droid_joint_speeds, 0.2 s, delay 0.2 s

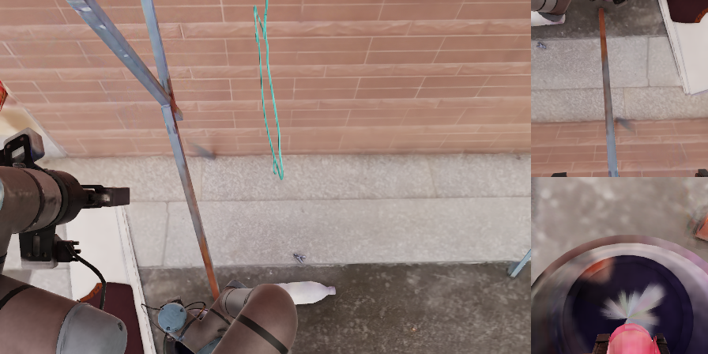R joints 146 -6 73 -157 -91 212, 270 326 203, 0 -1 -100, 40 -91 1, 32. L joints 73 -126 112 -103 -83 -15, 376 361 1038, 48 -1 -88, 1 100 -1, 88. Camera 82 73 1631, 49 0 -87, 1 -100 0

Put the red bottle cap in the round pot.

[0.00, 0.36, -0.35, -0.01, 0.00, 0.00, 1.00, 0.00, 0.00, 0.00, 0.00, 0.00, 0.00, 0.00]
